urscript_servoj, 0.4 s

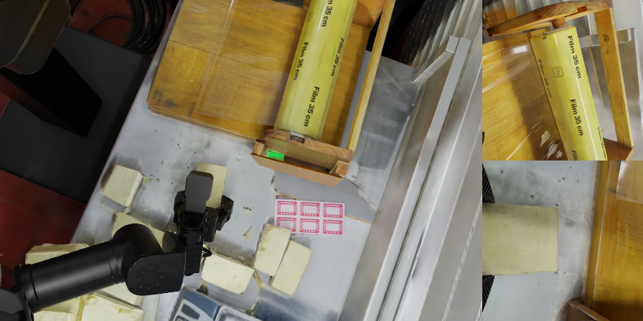R joints -42 -51 64 -95 -6 15 61, 387 -149 75, -11 49 -87, 98 22 0, 63. L joints 57 8 49 -160 27 47 -34, 263 331 255, 77 -23 -59, -28 -96 1, 95. Camera 509 -245 1235, -7 17 -98, 92 38 0
servoj([-0.7248, -0.8962, 1.1255, -1.6616, -0.0963, 0.2586, 1.0649]) # right
rq_move(85) # right
servoj([0.9941, 0.1353, 0.8476, -2.7938, 0.4626, 0.8263, -0.6007]) # left
rq_move(0) # left

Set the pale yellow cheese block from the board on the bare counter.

servoj([-0.7234, -0.8873, 1.1222, -1.6415, -0.0984, 0.2610, 1.0609]) # right
rq_move(192) # right
